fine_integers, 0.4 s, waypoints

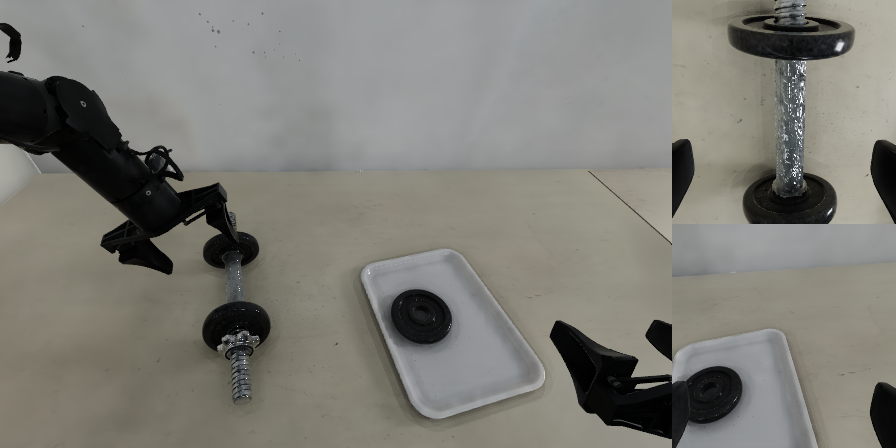R 176 -278 178, 93 10 -36, 6 -99 -12, 100. L 347 186 127, 11 -30 -95, 24 -92 32, 100. Camera 16 -12 471, 74 0 -67, -1 -100 -1
17614,-27753,17842,-24831,223,-16984,9960,34742,18597,12670,27960,3742,1007,9960

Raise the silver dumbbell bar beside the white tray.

17614,-27754,17841,-24831,223,-16983,9960,35308,17820,12293,27828,3939,500,9960
